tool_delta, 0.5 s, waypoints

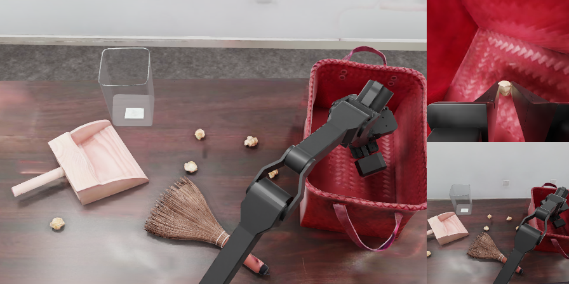R 354 1029 740, 36 84 40, 30 30 -90, 13. Camera 1074, 0 81 58, 100 0 0

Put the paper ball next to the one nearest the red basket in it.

R494505512500501500525
